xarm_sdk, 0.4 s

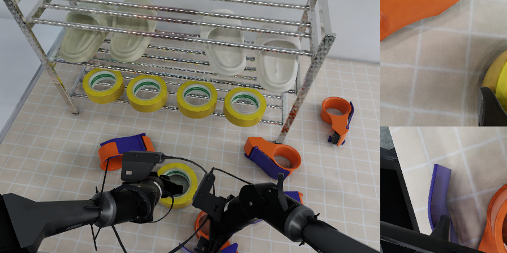R 187 -7 53, -11 38 -92, 95 -24 -21, 84. L 293 142 38, 53 5 -85, 11 -99 1, 23. Camera 13 2 768, 54 10 -84, 18 -98 0
right.set_servo_cartesian([186.7, -7.2, 53.4, -167.0, -19.2, 71.3])
right.set_gripper_position(713)
left.set_servo_cartesian([293.1, 142.1, 37.8, 179.6, -31.9, 6.7])
left.set_gripper_position(196)

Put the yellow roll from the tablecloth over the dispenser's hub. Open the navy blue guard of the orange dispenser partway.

right.set_servo_cartesian([182.0, -20.1, 87.5, -167.7, -21.1, 69.7])
right.set_gripper_position(657)
left.set_servo_cartesian([290.0, 137.5, 72.9, 178.1, -32.5, 8.4])
left.set_gripper_position(0)
